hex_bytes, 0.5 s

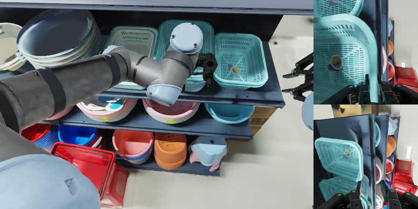R 374 494 368, -27 85 46, -15 43 -89, 42. L 71 606 483, 4 94 35, -12 35 -93, 17. Camera 744, -3 85 52, 100 4 0

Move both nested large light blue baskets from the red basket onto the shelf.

80080080080080080085180784C8D97B97F97F7FFF
